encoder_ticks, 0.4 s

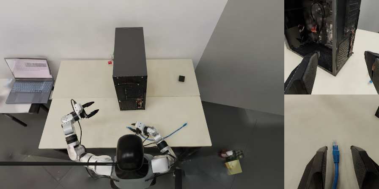R joints -23 -27 26 -1 16 17 41, 285 11 33, 34 86 -37, 93 -37 0, 31. L joints -40 64 11 25 -46 25 -77, 340 227 258, 56 -83 -7, -83 -56 1, 58. Camera -112 -33 1160, 51 -3 -86, -3 -100 2
1789,1746,2339,2036,2229,2245,2510,31,1598,2774,2172,2336,1530,2331,1176,58

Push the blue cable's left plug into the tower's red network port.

1769,1768,2361,2104,2209,2199,2523,32,1598,2774,2172,2336,1530,2331,1176,58
